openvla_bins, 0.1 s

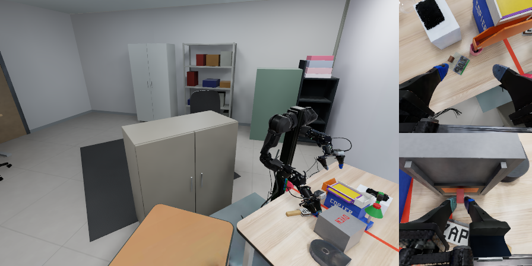R 637 439 1003, 35 85 -39, -89 18 -41, 14. L 883 234 1236, 10 95 -30, -99 6 -12, 94. Camera 843, 0 -92 -39

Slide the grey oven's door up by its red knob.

128 124 126 128 128 128 21 128 128 128 128 128 128 255
